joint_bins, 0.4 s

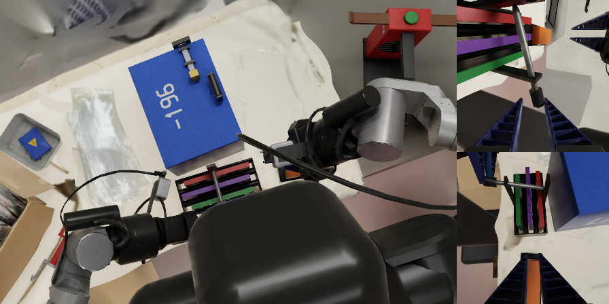R joints -25 -79 38 -137 -80 56 -122, 228 -137 147, 2 54 -84, 100 -4 0, 18. L joints 9 40 -22 -121 89 63 78, 148 13 117, -4 -89 -45, -1 -45 89, 34. Camera 125 9 1110, 16 -5 -99, -30 -95 0

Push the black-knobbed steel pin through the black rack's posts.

128 128 128 128 128 128 128 42 137 129 125 95 80 119 58 85
